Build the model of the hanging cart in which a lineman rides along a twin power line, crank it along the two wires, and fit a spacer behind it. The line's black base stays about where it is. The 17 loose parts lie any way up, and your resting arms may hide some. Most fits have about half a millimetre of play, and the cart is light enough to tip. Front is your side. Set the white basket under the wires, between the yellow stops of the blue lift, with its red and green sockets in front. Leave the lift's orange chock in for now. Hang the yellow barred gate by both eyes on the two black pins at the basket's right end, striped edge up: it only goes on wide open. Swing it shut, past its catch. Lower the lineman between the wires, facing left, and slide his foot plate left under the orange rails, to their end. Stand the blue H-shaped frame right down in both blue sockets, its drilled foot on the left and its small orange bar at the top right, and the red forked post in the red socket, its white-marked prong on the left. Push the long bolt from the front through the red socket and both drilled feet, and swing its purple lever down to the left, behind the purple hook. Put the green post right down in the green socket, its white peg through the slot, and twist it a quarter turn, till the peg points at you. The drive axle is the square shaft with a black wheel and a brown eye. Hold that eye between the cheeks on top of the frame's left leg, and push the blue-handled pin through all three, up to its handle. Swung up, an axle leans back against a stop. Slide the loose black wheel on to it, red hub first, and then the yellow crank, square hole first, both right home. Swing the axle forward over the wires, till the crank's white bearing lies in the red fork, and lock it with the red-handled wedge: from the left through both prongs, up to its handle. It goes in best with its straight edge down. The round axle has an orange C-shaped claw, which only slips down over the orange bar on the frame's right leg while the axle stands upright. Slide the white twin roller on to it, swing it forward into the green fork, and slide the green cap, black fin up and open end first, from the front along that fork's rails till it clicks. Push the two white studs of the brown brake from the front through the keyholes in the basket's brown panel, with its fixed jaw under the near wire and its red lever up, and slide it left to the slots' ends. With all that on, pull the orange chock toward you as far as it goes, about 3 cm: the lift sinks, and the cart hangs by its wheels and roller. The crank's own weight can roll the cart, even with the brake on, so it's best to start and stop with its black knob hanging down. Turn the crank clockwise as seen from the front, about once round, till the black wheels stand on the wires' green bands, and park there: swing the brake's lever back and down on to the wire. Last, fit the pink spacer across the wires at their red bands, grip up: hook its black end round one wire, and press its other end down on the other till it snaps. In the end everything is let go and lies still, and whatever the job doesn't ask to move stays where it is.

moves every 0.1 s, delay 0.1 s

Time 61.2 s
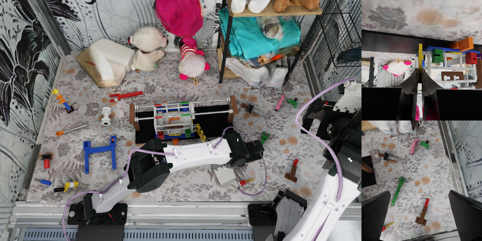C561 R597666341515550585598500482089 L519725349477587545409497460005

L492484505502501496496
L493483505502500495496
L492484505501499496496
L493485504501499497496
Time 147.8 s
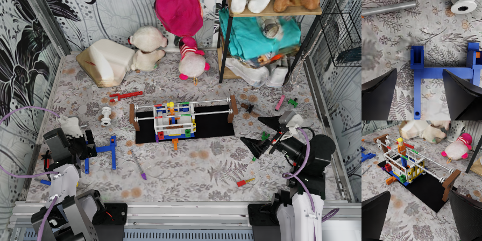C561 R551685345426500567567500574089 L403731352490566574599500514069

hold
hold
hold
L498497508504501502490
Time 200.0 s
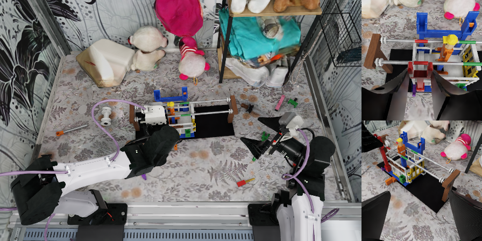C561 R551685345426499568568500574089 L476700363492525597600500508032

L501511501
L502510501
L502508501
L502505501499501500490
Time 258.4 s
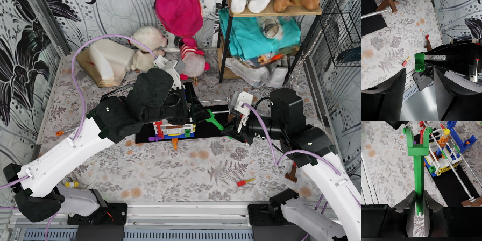C561 R527674338416541535537495593011 L513656342571550548568435467042

L511512506500497499500
L512506505
L512506505
L510506503
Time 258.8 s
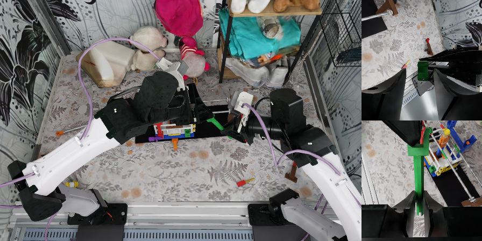C561 R527674338416541535537495593011 L515659344571550550569435468042

L508505501
L505503499
L503502499
L502503499
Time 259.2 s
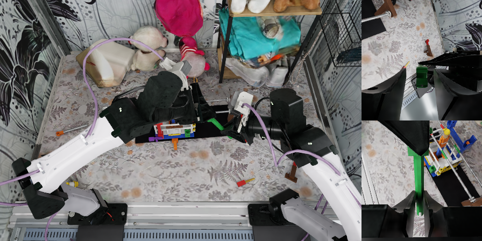C561 R527674338416541535537495593011 L517660345571549550568434468042

L502503499
L502504499500499501460
L501504499500499501460
L501504499500500501472
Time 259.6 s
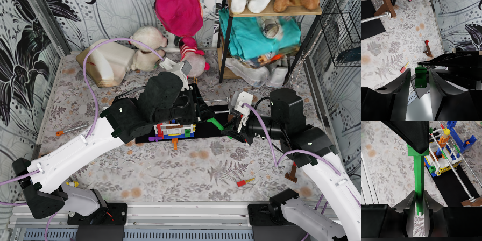C561 R527674338416541535537495593011 L517660345571549551568434468022

L500504499500500501485
L500504499500500501485
L500503500500500501485
L500502500
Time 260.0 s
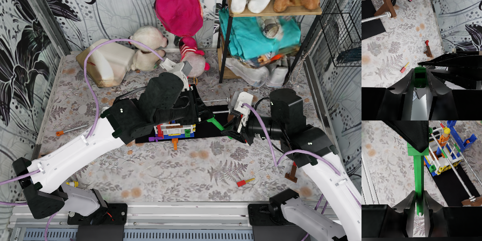C561 R528674338416542535537496593011 L518660345571549551569434468016

L500502499
hold
hold
hold
hold
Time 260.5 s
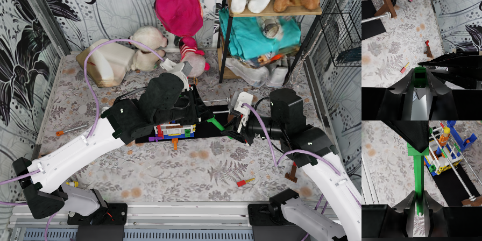C561 R528674338416542535537496593011 L518660345570549551569435468016

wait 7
R499499500501500500515
R499499500501500500515
R499499500501500500514
R501503499 L499498500
R502506498497501498500 L498493501
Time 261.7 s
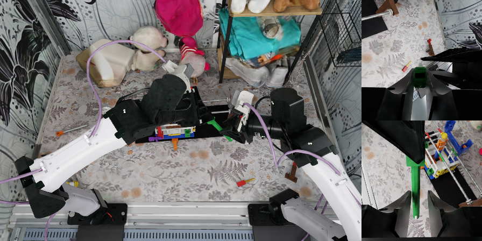C561 R527673339415539536537493593025 L518662344570551550570436469016

R503506497497501498500 L498492501
R503506497497501498500 L498492501
R507507491494500497500 L499492500
R511507486492499496500 L499492499
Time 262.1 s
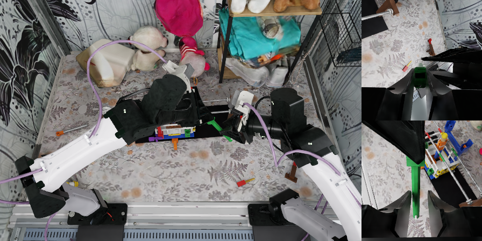C561 R527673338416540536537494593025 L518663344569551550570436469016

R517498484494499497500 L499492499
R520485485497498499500 L499493499
R518474492503499501500 L499493499
R512471497507498502500 L499493499
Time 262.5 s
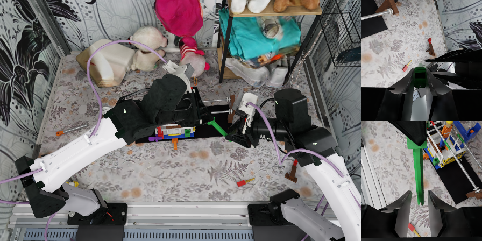C561 R532674335417545534539500592025 L518663344570551550570436468016

R505481498506497501500 L499493499
R502489498504497500500 L500494500
R500493498503498500500 L500496500
R500493499502498500500 L501497501
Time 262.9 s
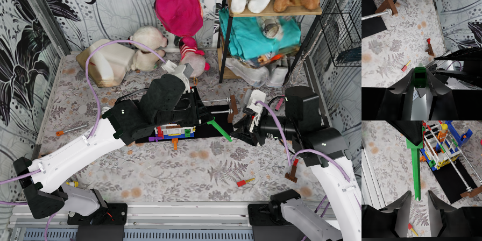C561 R534670335417543536538498592025 L518662344570551550569435468016

R500493500503498500500 L501498501
R500493500503498500500 L501498501
R500493500 L501498501
R500496501 L501498501
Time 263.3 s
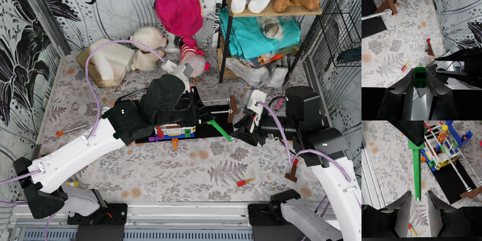C561 R534669335416542535537496593025 L518661344570551550569435468016

L501498501
hold
hold
hold
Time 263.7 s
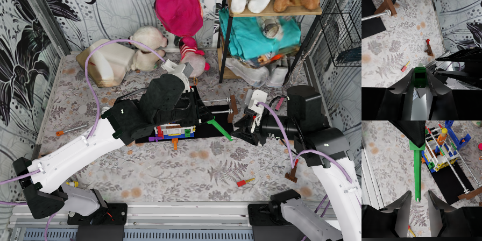C561 R534667335416541535536495593025 L518661344571550550569435468016

hold
R502497501500502503500 L493510509501494506490
R504493502500504505500 L485518518503488512490
R509486505503508511500 L473535531505480524490
R512479506505510517500 L464553540505475535490
R521484512509514519540 L463567543504473541490
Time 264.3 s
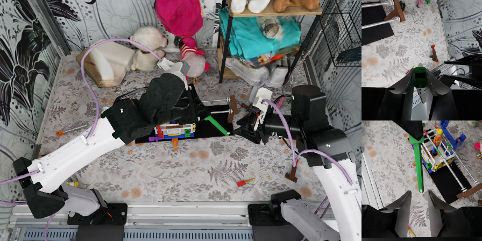C561 R537664336417535543544495590025 L514663350558553561578443474016

R528493516510516519540 L461575542502473544490
R530509523508517515540 L464568535502477541490
R530518526506517512526 L467557528502480536490
R521524521500512509521 L472544520501485530490
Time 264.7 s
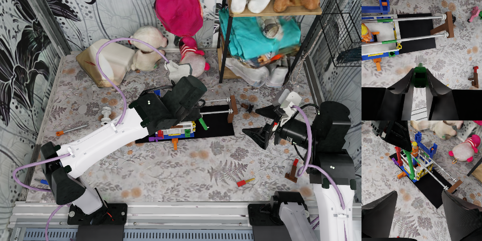C561 R546664340423518560560494579074 L508680361526567570595471492016

R514525513497508507510 L476538515500487525490
R506515506497504505500 L480531510499490520490
R502509502498501503500 L481528507498491518490
R500506502 L483522504498493515490
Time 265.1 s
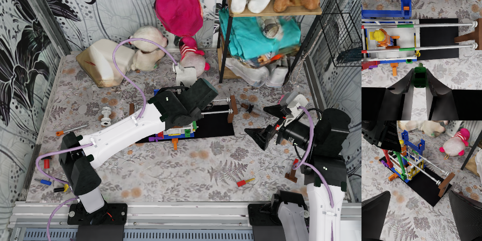C561 R551669344427515567567498574089 L505689366508570571599488501016

R500506502 L485517503499494512490
R500506502 L486514500500496510490
R500507502 L486512499500496510490
R501507502 L487512499499497509490
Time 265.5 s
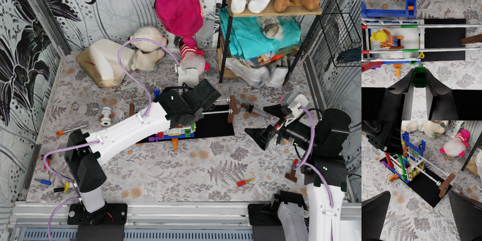C561 R551669344427514567567499574089 L504691367503570571600493503016

R501506502 L486512499499497509490
R500503501 L487512499499497509490
L489512499499497508490
L491511499499498506490
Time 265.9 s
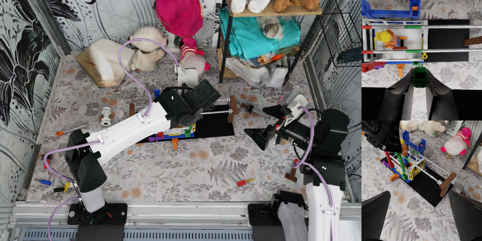C561 R551671344427515566567501574089 L503692367500570571600496504016

L494507499499499504490
L497503499
L498502499
L499502499
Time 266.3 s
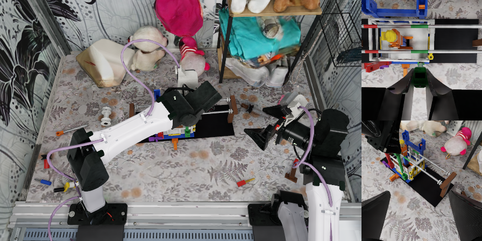C561 R551671345427515567567501574089 L501694367496570571600500506016

hold
L500502499
hold
hold
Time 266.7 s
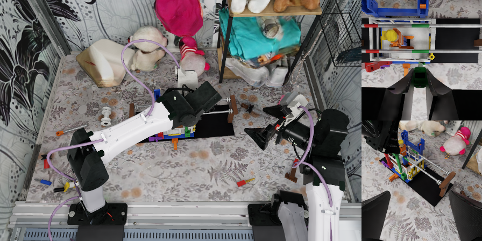C561 R551671345427515567568501573089 L501694367495571571600501506016

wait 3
L501500501
L501501502
L502504502
L503506503
L503507503
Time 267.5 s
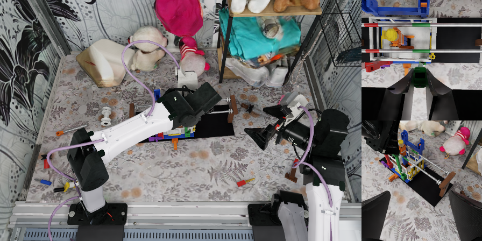C561 R551671345427515567568501573089 L500695366495571570600501506016

L503507504
L504506504
L504504503
L504502503
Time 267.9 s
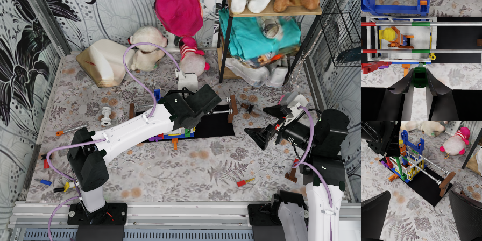C561 R551671345427515567568501573089 L501697367495571570600501506016

L503502502
L503501502
L502501502
L502501501
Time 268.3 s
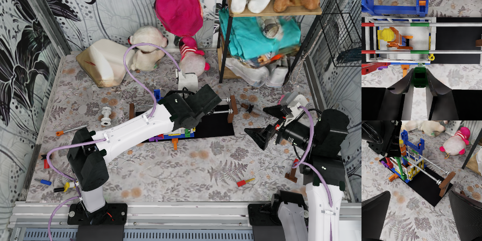C561 R551671345427515567568501573089 L501698367495571571600501506016

L502501501
L502501501
L501502500
hold
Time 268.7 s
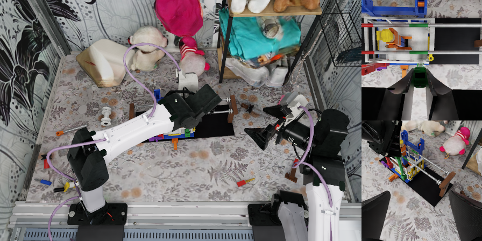C561 R551671345427515567568501573089 L501697367496570571600500506016

hold
hold
hold
hold
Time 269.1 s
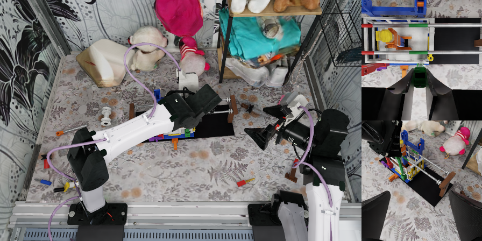C561 R551671345427515567568501573089 L502698367496570571600500505016

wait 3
L499500501
L498500502
L498500502
L497500503
L497500503
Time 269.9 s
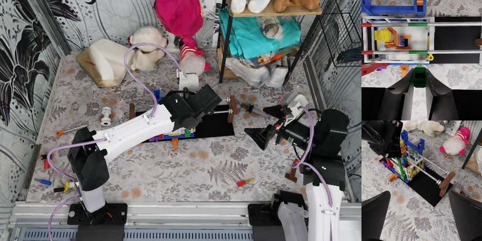C561 R551671345427515567568501573089 L502698367496571570600501505016

L498499502
L499498502
L500498501
L500497501
L500497501
L499498501
L499498501
L500498501
L500498500
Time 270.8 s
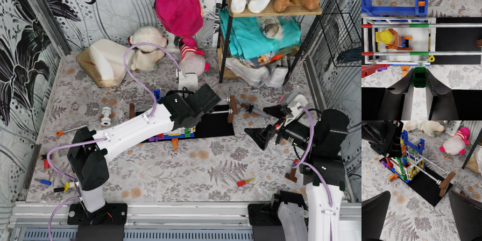C561 R551671345427515567568501573089 L501699368496571570600501505016

L500498500
L500498500
L500498500
L500499500
L500499499
L501500499
hold
L501501499
L501502499
L501503498
L500504498
L500504498
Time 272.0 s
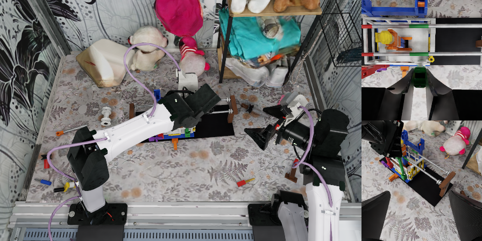C561 R551671345427515567568501573089 L501699368496571570600501505016

L501504498
L500503498
L500503498
L500502498
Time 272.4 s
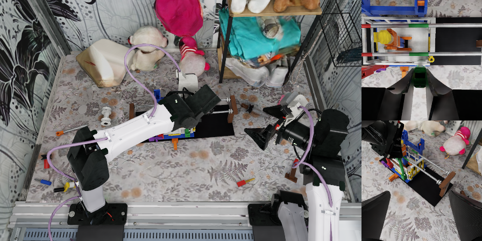C561 R551671345427515567568501573089 L501700368496571570600500505016

L500501498
L500500498
L500500498
L500500498
L500500498
L500500498
hold
L498499499
L498499499
L498499500
L498499500
L498498500
L499499499
L499501499
L499503500
L499505500
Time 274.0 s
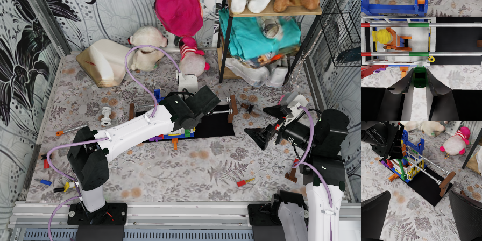C561 R551671345427515567568501573089 L501701368496571570600500506016

L500505500
L500505500
L500506500
L500507500
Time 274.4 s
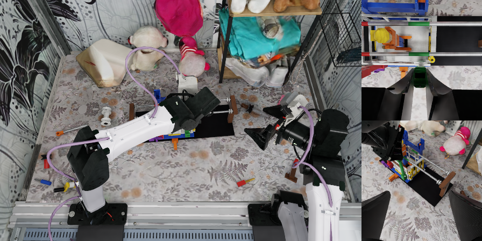C561 R551671345427515567568501573089 L501703368496571570600500506016

L501507500
L501506500
L501505500
L501505499
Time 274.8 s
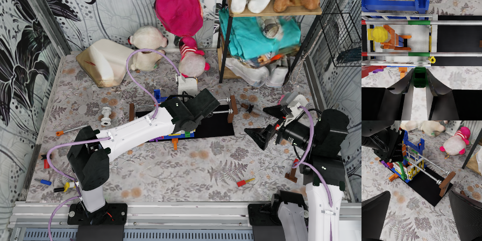C561 R551671345427515567568501573089 L501704368496571570600500506016

L501503499
L501502500
hold
hold
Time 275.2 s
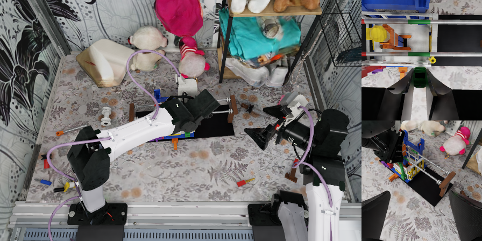C561 R551671345427515567568501573089 L501705368496571570600500506016

hold
L501502500
L501503500500502501490
L501503500
L501502500
L502501501500508501490
L504500501500514502490
L505500501500518501490
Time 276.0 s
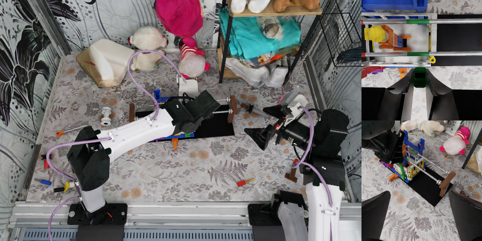C561 R551671345427515567568501573089 L501705368497570571600501503016

L507501499499521501490
L506501499498521500490
L506501499497521500490
L506502499497522500490
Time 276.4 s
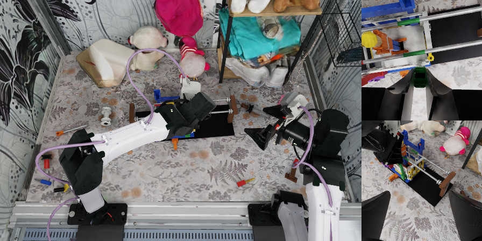C561 R551671345427515567568501573089 L502705367509569571599502485016

L506502498497522500490
L505502498497522499490
L505502497497522500490
L507502495497524499490
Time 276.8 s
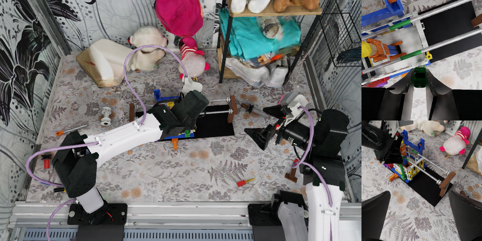C561 R551671345427515567568501573089 L503705367520570569595502470016

L509503493496526499490
L510502492497533499490
L512502490497539499490
L511501489498542499490
